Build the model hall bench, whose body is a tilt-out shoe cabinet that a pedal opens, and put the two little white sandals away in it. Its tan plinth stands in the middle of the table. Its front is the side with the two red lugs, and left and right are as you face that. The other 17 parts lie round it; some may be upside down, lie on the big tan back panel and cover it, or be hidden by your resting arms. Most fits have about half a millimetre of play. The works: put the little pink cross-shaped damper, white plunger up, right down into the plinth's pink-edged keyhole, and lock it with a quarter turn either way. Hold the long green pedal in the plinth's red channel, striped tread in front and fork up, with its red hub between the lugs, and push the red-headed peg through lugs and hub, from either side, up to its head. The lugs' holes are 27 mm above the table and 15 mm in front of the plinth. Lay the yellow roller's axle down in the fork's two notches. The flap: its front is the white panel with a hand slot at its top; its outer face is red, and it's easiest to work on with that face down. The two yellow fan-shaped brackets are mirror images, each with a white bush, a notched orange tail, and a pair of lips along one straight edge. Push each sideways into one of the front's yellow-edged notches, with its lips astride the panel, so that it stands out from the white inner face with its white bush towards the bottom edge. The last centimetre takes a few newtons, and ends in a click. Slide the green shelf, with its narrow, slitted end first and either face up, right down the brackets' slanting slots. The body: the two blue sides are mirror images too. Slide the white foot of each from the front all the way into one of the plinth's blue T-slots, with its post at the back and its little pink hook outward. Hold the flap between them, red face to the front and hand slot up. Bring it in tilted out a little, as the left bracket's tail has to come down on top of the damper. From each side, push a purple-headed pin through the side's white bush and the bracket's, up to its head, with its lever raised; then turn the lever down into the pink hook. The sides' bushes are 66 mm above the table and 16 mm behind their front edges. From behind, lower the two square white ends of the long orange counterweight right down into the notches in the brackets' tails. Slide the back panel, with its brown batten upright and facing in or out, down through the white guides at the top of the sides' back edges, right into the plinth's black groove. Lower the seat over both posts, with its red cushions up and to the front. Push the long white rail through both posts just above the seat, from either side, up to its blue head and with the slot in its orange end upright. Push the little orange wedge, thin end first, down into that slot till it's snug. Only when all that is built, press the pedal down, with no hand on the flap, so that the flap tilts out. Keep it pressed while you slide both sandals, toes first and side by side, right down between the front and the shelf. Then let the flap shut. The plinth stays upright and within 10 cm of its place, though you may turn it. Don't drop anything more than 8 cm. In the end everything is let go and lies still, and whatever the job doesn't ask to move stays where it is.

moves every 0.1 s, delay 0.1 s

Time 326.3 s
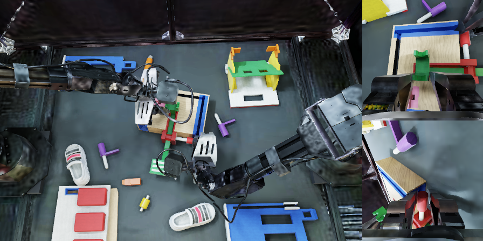C567 R509706320479563575488575434016 L489691341556583509514480597019

R495493500 L501501502
R496492498 L501501501
R496493499
R496494499 L501501502
R496494499
R496494499
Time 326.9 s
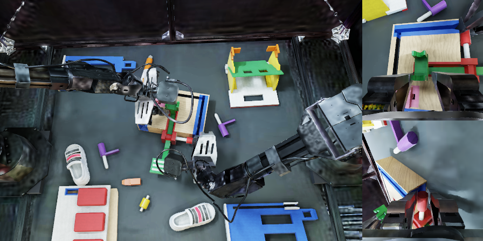C567 R509705320479563575489575434016 L489692342555583509514480597024

R496494500
R496494499
R496494499
R497495500
R497495499
R498495499 L501498501
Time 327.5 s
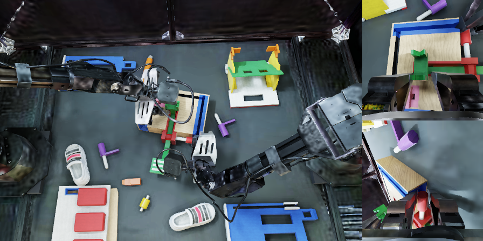C567 R508705320478563575489575434016 L489692342554584508514481597024

R497495498 L501498500
R498496499
R499497499
R498497499
R498497498
R499497499
R499497499
R499497498
R498497499
R498496499
R498497498
R499498499
R499498499
R499498499
R499498499
hold
R499498499
R498500497
R497502496501500500490
R496502498
R493503500
R494504501
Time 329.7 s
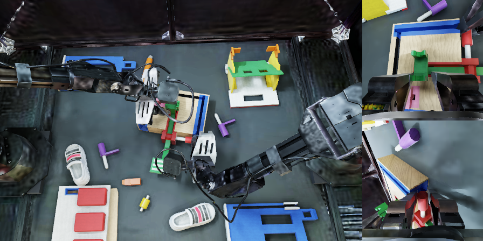C567 R508704320478562575488575435016 L489692342555583509514481597024

R495505501
R495505501
R496504501
R496502501500500500490
R497502501
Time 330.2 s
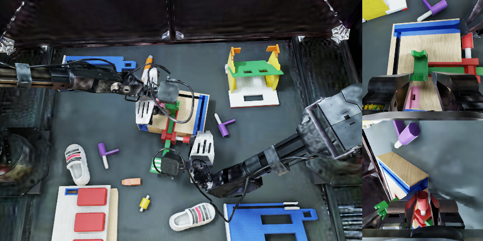C567 R506704320477562575488575435016 L489692342555583509514481597024

R497503500
R497502501
R497502501
R497502501
R498502500
R498503500
R498502500
R498503500
R498503500
R498502500
R499502500
R499502501
R499502501
R499504501
R498506501501501498490
R496506501
R496506502
